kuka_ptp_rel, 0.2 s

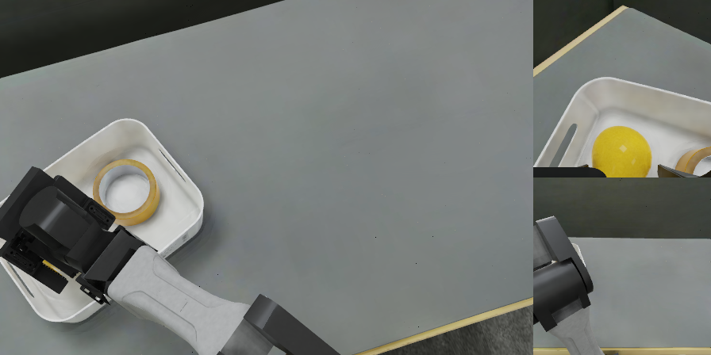R joints 17 105 69 -7 -3 -2, 450 143 73, 69 27 -68, 35 -94 -1, 74. Camera 83 68 1040, 26 -21 -94, -62 -78 0

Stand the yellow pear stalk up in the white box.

PTP_REL {A1 0.02, A2 0.13, A3 -0.16, A4 0.25, A5 0.00, A6 0.01}
